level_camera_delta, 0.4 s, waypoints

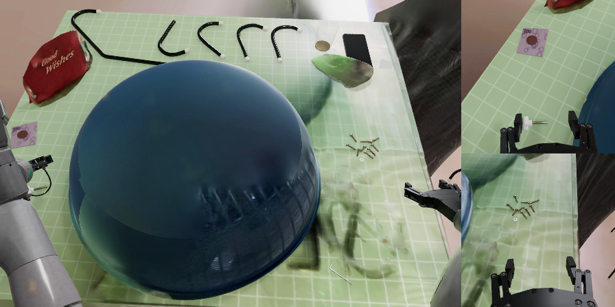R 423 731 424, -9 57 81, 99 1 10, 70. L -466 756 495, -32 74 59, 89 2 46, 64. Camera 858, 0 82 57, 100 0 0

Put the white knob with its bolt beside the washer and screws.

L483583490485501494499
